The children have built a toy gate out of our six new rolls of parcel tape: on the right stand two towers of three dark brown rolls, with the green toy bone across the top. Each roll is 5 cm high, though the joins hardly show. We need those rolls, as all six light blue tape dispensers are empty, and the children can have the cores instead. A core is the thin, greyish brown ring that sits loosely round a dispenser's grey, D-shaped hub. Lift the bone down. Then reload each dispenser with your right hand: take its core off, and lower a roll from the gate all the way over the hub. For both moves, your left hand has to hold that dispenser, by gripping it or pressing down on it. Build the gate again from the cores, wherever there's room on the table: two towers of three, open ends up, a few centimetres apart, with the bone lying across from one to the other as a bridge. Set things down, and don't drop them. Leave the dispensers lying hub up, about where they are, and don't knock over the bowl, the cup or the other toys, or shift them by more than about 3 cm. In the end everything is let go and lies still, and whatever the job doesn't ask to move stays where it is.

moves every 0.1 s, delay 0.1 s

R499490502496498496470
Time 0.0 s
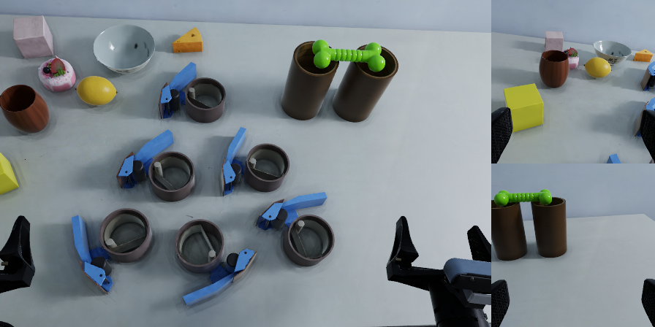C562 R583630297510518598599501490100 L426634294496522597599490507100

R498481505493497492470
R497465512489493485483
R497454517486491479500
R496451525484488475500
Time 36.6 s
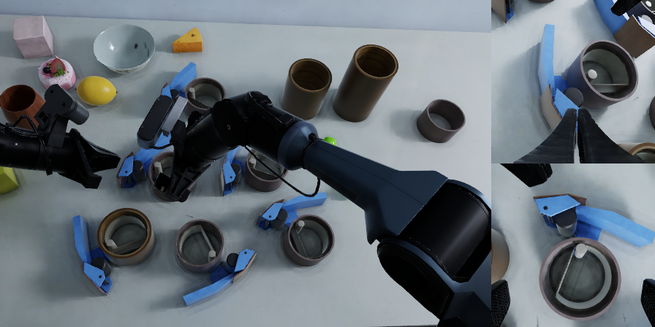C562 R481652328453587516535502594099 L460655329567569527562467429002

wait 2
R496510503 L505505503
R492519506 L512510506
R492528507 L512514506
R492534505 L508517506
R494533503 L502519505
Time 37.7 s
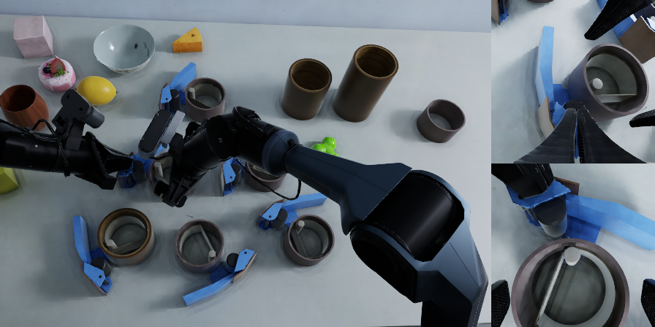C562 R479665331453587517535500594099 L464661332568568528562467429002

R498510497 L499513499
R498507497 L498510499
R498506497 L498510498
R498506497 L498510498
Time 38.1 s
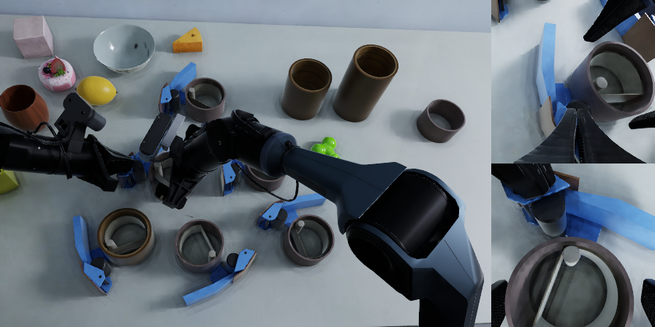C562 R479667331453587517535500594099 L465662332568568528562467429002

R498506497 L498510498
R499505497 L498509498
R499503498 L498509498
L498509497
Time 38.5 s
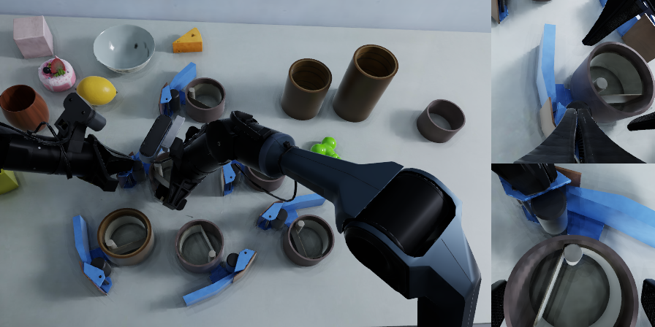C562 R479668330453587517535501594099 L465662332568567528562468428002

L498509497
L498509497
L498509497
L498508498
R500500500500500500474 L498508498
R500500500500500500474 L498508497
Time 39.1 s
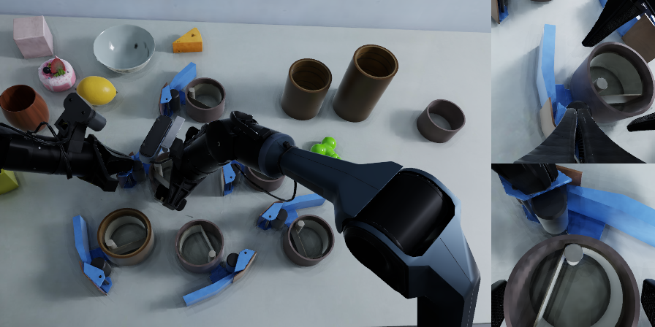C562 R479668330453587516535501594093 L465662332568567528562468428002

R500500500500500500486 L498508497
R500500500500500500491 L498508498
R500500500500500500492 L498508498
R500500500500500500492 L498508497
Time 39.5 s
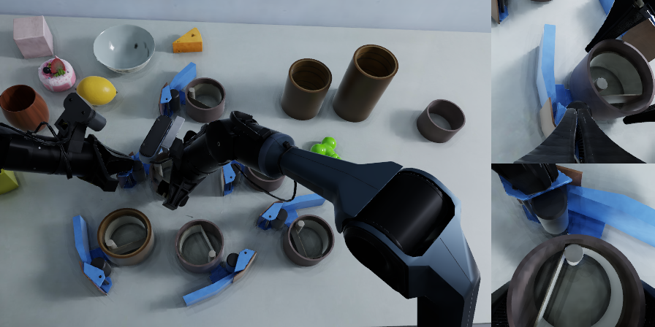C562 R479668330453587516535501594082 L465662332568567528562468428002

R500489500 L498508497
R500478499 L498508498
R501467499 L498508497
R500456500 L498508497
R501445500 L497508498
R502439500 L497508497
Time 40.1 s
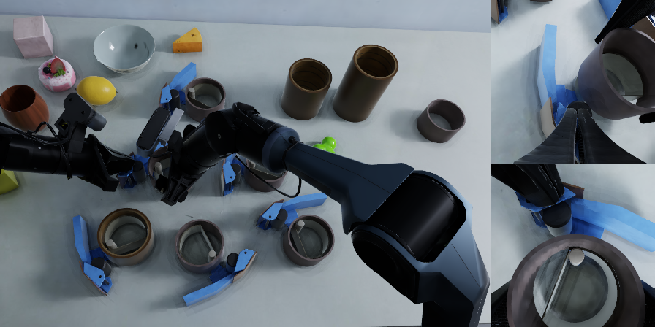C562 R479661330454587515535502594082 L465662332568567528562468428002

R522450502501508500490 L497508497
R542462503501514500490 L498508498
R563481506500522500490 L498508497
R577495509500526500490 L497508497
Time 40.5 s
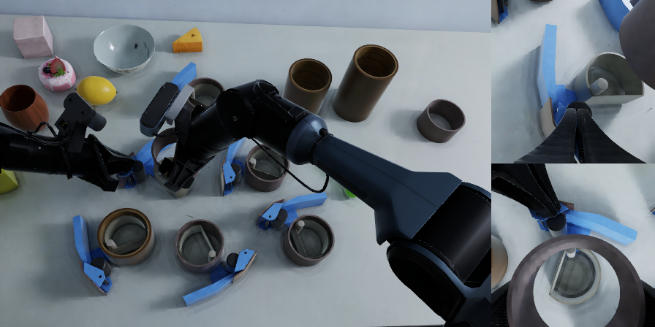C562 R486646330455587519542502591082 L465662332568567528562468428002

R581501511501528500490 L497508497
R581501512502528500490 L498508497
R580500512502528501490 L498508498
R581500512502528501490 L497508497
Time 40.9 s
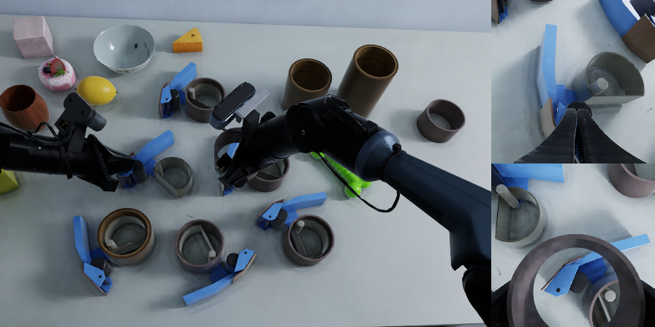C562 R512648332463588531567502574082 L465662332568567528562468428002

R581500511502528501490 L497508497
R581501510502528500490 L498508498
R581502509502528500490 L498508498
R581503509501528500490 L497508497
